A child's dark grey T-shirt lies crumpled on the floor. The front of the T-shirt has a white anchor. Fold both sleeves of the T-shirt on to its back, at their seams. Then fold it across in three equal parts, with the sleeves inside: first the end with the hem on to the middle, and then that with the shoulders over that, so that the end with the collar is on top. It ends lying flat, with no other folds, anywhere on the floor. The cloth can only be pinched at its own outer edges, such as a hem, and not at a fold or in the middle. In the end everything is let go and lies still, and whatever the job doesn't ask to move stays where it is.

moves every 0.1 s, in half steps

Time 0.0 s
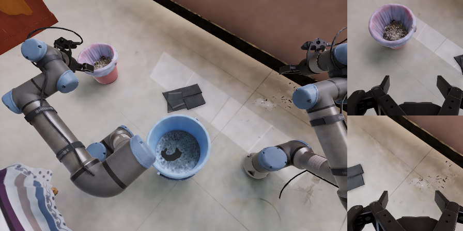C564 R638673391500588547600501498088 L384675400503589546600499496088

R483508504498498500500
R467518506496498500500
R432538514492494497495
R411550519490492497495
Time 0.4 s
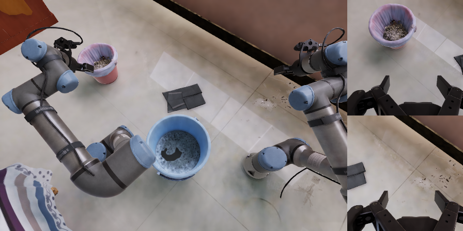C564 R633675392499589545600501499087 L384675400503589546600499496088

R384562526486490496491
R378566527484490496500
R370570528484490496492
R371572528484490496500
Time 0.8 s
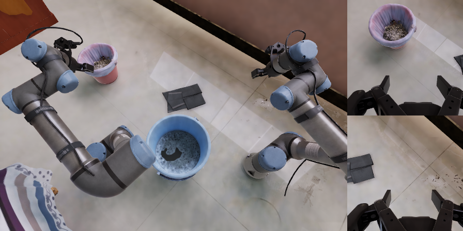C564 R608688397499593536600499507076 L384675400503589546600499496088

R370570528486490496492
R370570528486490496500
R368568526486488498492
R368568528484488498500
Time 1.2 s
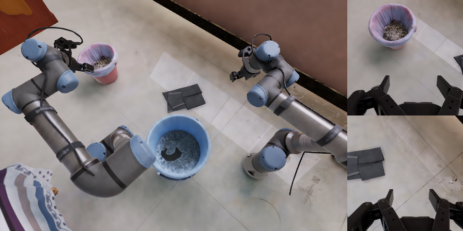C564 R585701402499596527599497514068 L384675400503589546600499496088

R368568528484488498492
R368568528484490496500
R368570526486490496492
R368570526484490496500
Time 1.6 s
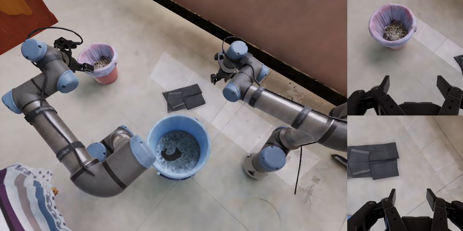C564 R562714407500598518598496521059 L384675400503589546600499496088

R368570526484488498492
R368568528484490498500
R368568526486488496493
R368570528486490496500
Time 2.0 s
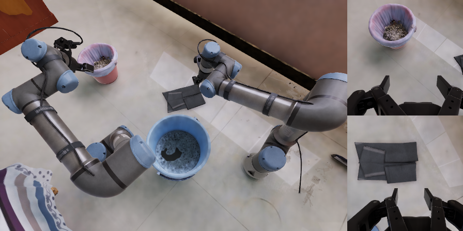C564 R541725412501599510596497526053 L384675400503589546600499496088

R368570526484488496492
R370570526484490498495
R370570524484488496491
R370572526484488496500
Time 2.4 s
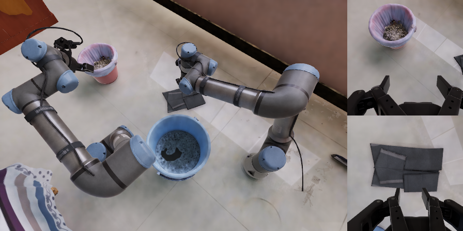C564 R515739417503600500594498534043 L384675400503589546600499496088

R368572526484488496492
R370572526484490498500
R378566523486490498493
R389560520486490496500
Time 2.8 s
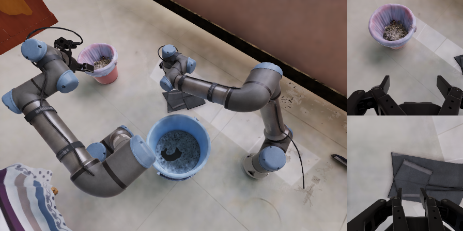C564 R492751422505599491591499540035 L384675400503589546600499496088

R418544514490492497500
R440534509492496497500
R473516503
R486508500
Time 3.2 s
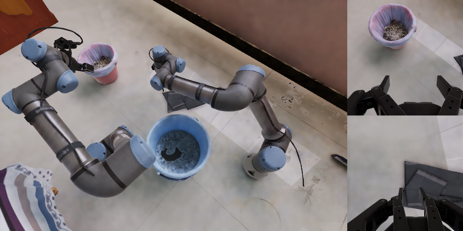C564 R483756424507599487590500543033 L384675400503589546600499496088

hold
hold
R494516503
R489530507
R484554514
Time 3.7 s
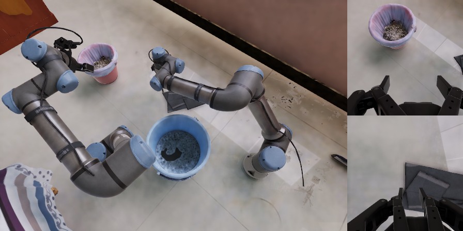C564 R482759425507599487590500543033 L384675400503589546600499496088

R482564518
R484568516500502502495
R489560511500502502495
R498546502500502500495
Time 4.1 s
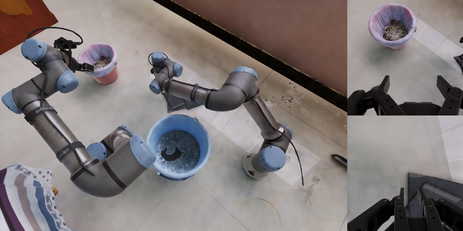C564 R479769427506599487591500542028 L384675400503589546600499496088

R502540498
R502528496
R500522498
R500510500500500500472
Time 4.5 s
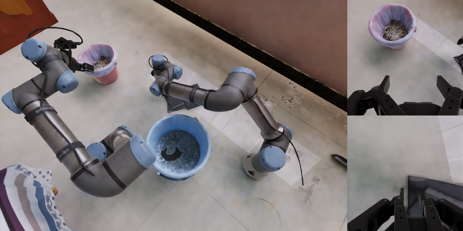C564 R479775427506599487591500542027 L384675400503589546600499496088

R502506500500500500472
R500502500500500500475
R500502500500500500490
R500500500500500500490
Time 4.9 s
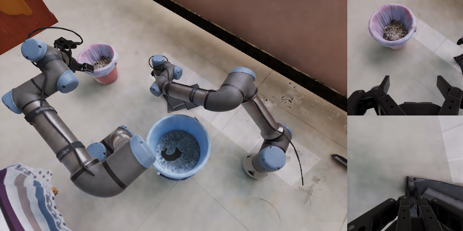C564 R479775427506599487591500542011 L384675400503589546600499496088

R500500500500500500489
hold
R500482500
R500464500
R500428502
R497402506500502502490
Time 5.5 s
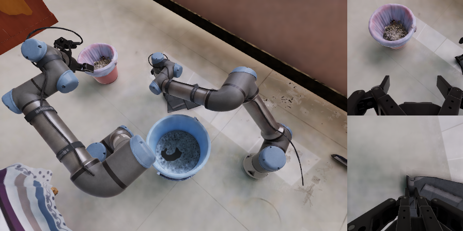C564 R480770426507599486591500542011 L384675400503589546600499496088

R498382520497512508490
R498376534495520511490
R498370552492532519490
R494366562489536521490
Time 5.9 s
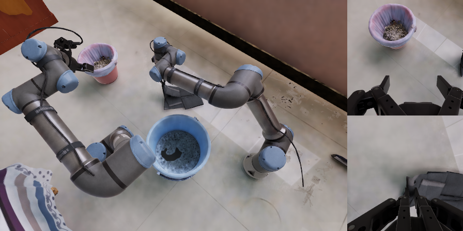C564 R479747433497598482595508529011 L384675400503589546600499496088

R495366570489542525490
R495366572489542525490
R497374570488544529490
R495370570490544531490
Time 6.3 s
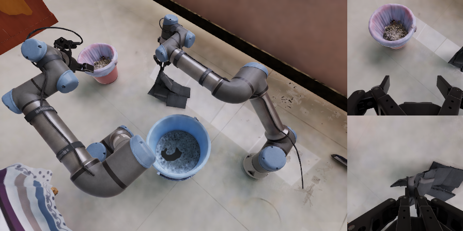C564 R478723446476595479597525502011 L384675400503589546600499496088

R496370568492546533490
R493366570496546536490
R495366570497546540490
R495358570501546542490
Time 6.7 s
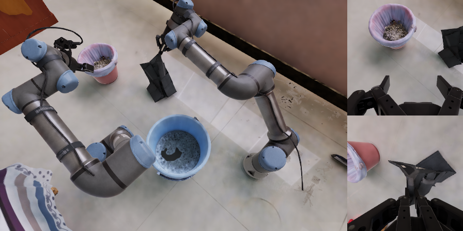C564 R477700458450586487585546475011 L384675400503589546600499496088

R498358566503548543490
R498358564503548543490
R499356560503546543490
R499354556505542543490
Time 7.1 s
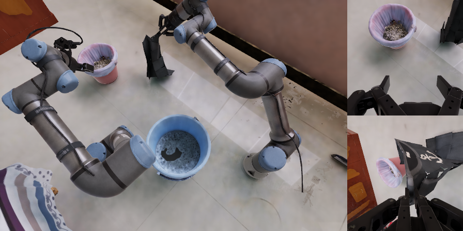C564 R476676470428569507560566454011 L384675400503589546600499496088

R499352542507536537490
R500348532510532533490
R502358518509522523490
R501368508510516519490
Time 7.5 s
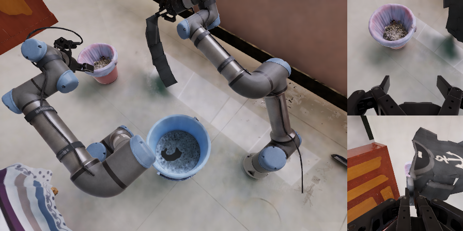C564 R476650476419554524537578449010 L384675400503589546600499496088

R500402500509508511490
R498434500507508509490
R500464498503504504490
R500482498
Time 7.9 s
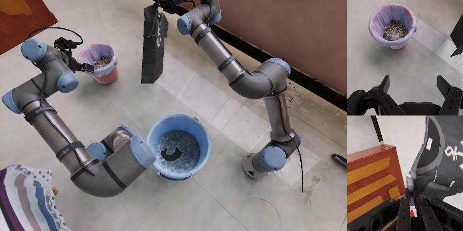C564 R475640476418549529531581450010 L384675400503589546600499496088

R502490498
R502494498
R500496498
hold
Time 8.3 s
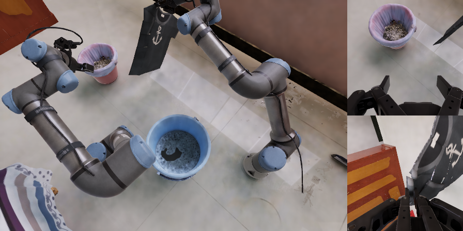C564 R475640476418549529531581450010 L384675400503589546600499496088

R500492500
R500494500
hold
R500506500
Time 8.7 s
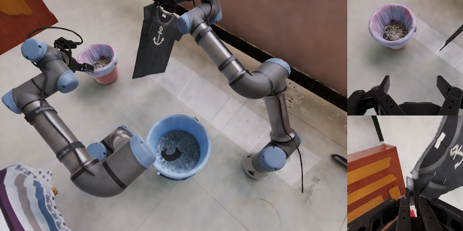C564 R475639476418549529531581450010 L384675400503589546600499496088

hold
hold
R500496500
R500496500
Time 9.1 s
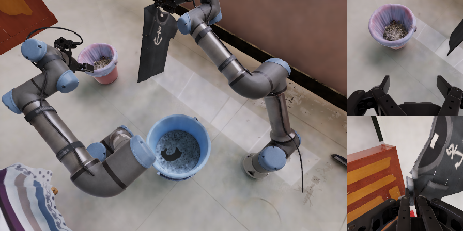C564 R475639476418549529531581450010 L384675400503589546600499496088

hold
hold
hold
hold
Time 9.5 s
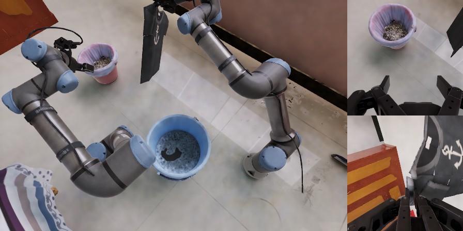C564 R475639476418549529531581450010 L384675400503589546600499496088

hold
hold
hold
hold
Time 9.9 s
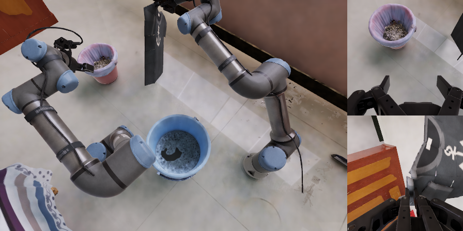C564 R475639476418549529531581450010 L384675400503589546600499496088

hold
hold
hold
hold
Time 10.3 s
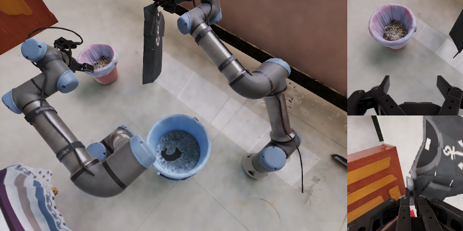C564 R475639476418549529531581450010 L384675400503589546600499496088

hold
hold
hold
hold
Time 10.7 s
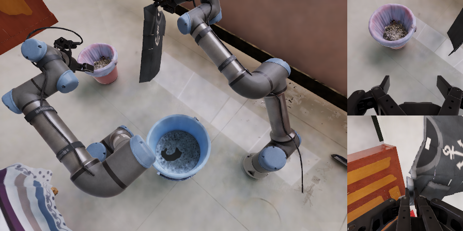C564 R475639476418549529531581450010 L384675400503589546600499496088

hold
hold
hold
hold
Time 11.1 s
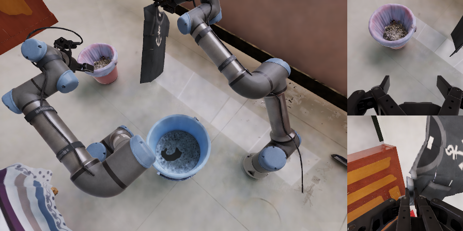C564 R475639476418549529531581450010 L384675400503589546600499496088

hold
hold
hold
hold
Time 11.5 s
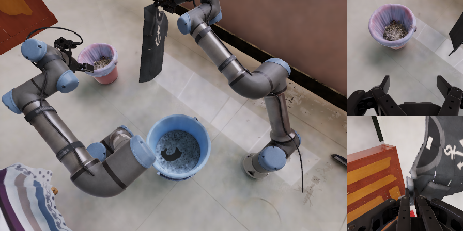C564 R475639476418549529531581450010 L384675400503589546600499496088

hold
hold
hold
hold
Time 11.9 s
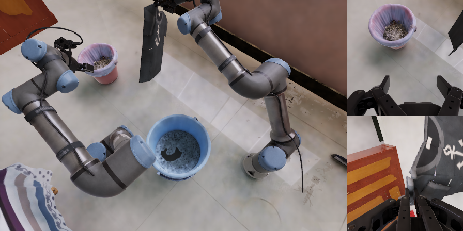C564 R475639476418549529531581450010 L384675400503589546600499496088

hold
hold
hold
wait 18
R517504490
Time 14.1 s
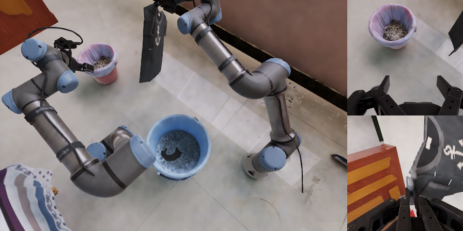C564 R475639476418549529531581450010 L384675400503589546600499496088

R534508482
R571514463
R597512454
R616520440
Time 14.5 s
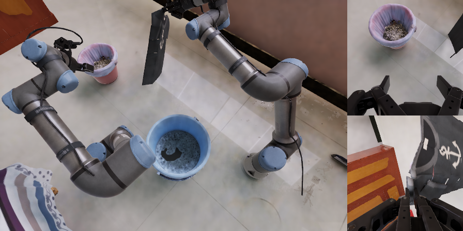C564 R488644469418550529531581450010 L384675400503589546600499496088

R621520438
R621528437
R618536440502496500490
R610552441500494500490
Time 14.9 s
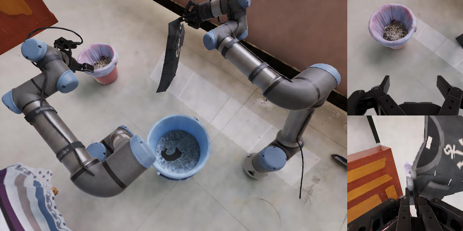C564 R506649460418549528531581450010 L384675400503589546600499496088

R606562443500492502490
R600572444500492502490
R598574446500492502490
R596578445500492502490
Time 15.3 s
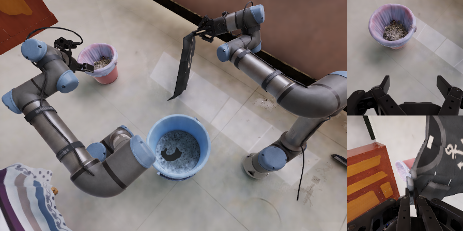C564 R526664449416549523534581451010 L384675400503589546600499496088

R596578445500492502490
R596578445500492502490
R596578445500492502490
R596578445500492502490
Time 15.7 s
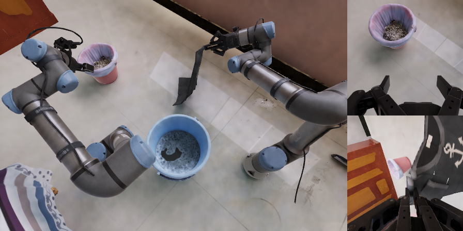C564 R543680439415549519536580452010 L384675400503589546600499496088

R596580445500490502490
R596578445500490502490
R596580445500492502490
R596580445498492502490
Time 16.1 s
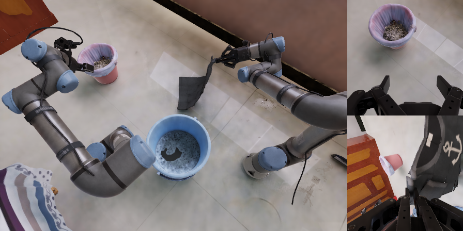C564 R558693431414548514538580454010 L384675400503589546600499496088

R596580445498492502490
R596580445500492502490
R596580445500492502490
R594580445500492502490
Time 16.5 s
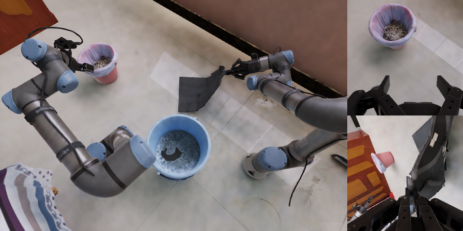C564 R575709421413548509539580455010 L384675400503589546600499496088

R592580445500492502490
R584580442500490502490
R576580439500490500490
R561578435500488500490
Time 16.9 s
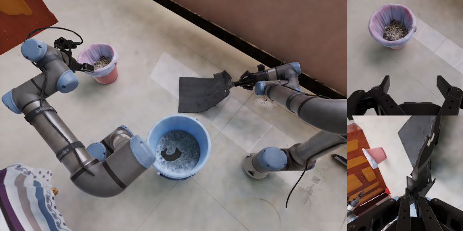C564 R592725409412548503542580457010 L384675400503589546600499496088

R553578430500490500490
R541576429500488502490
R537574426500488502490
R540574440504490500490
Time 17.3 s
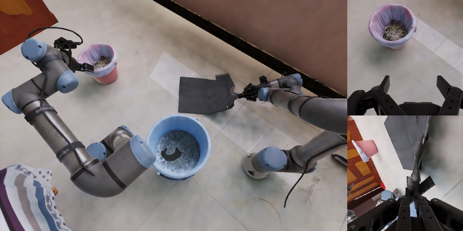C564 R599739396412547496545580461010 L384675400503589546600499496088

R546576451506492499490
R558572489515498494490
R564566516521502493490
R569556543527506491490
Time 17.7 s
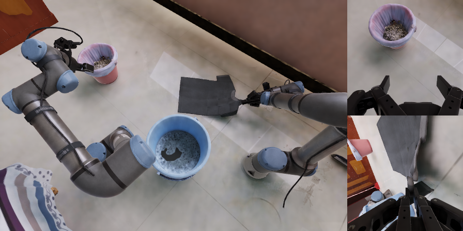C564 R609752395414550500548582469010 L384675400503589546600499496088

R568554549525508493491
R565546557523510493491
R565542559521512493491
R557540560517510494491
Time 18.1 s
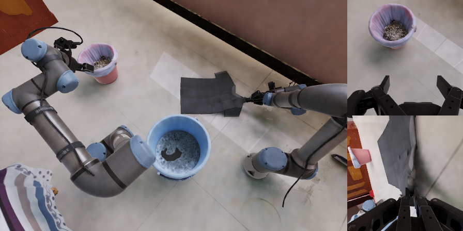C564 R621760405416553512550584478010 L384675400503589546600499496088

R549542559513508496491
R534540549506504499491
R525536539
R512520520500500500523
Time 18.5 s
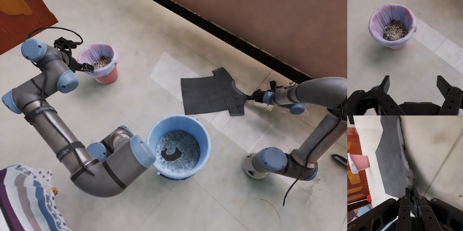C564 R627767413417554516551584480010 L384675400503589546600499496088

R505506509500500500523
R502498500502500500523
R502498500502500500511
hold
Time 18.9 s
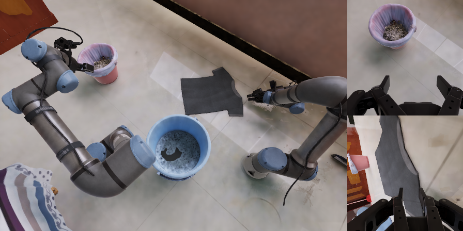C564 R627768413417554516551584480032 L384675400503589546600499496088

hold
hold
hold
hold
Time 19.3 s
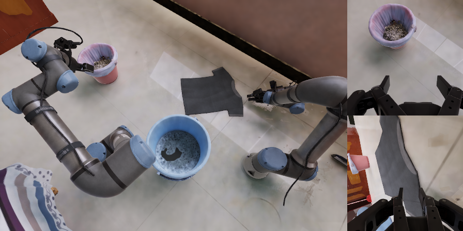C564 R627768413417554517550584480032 L384675400503589546600499496088

hold
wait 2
R506482499
R510468499
R506450487491512491500
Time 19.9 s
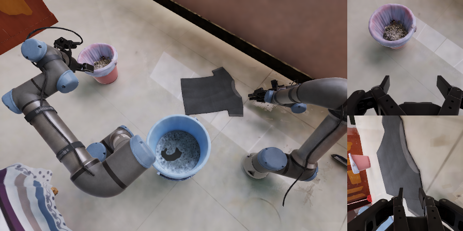C564 R628764413417554517550584480032 L384675400503589546600499496088

R495448477482524484500
R475464461471542472500
R461484457466550469500
R452500450462556465500
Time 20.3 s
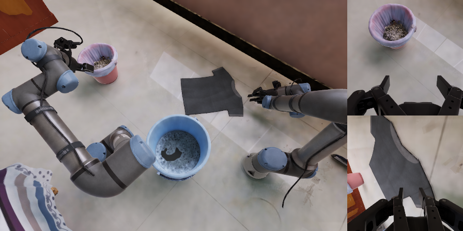C564 R624758406433570525554569453032 L384675400503589546600499496088

R452500450462554465500
R452502450464554465500
R452502452464554465500
R452502452462556465500
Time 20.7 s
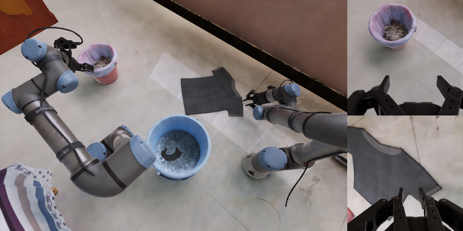C564 R615758397459588525545543422032 L384675400503589546600499496088

R452502450462554465500
R452500448462554465500
R452500448464554465500
R455498454468550468500
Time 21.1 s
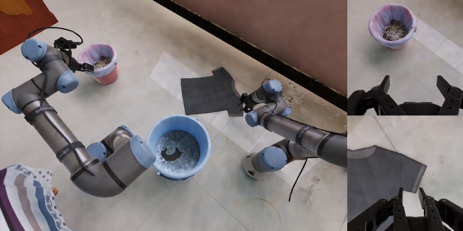C564 R606758387486598512521515403032 L384675400503589546600499496088

R459500459471546472500
R471500470478532479500
R478500479484524486500
R491500493493510493500
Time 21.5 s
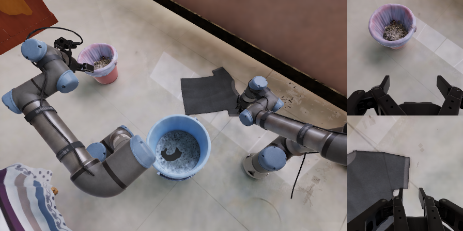C564 R601758382499600500502500400032 L384675400503589546600499496088

R496500498499504496500
hold
hold
hold
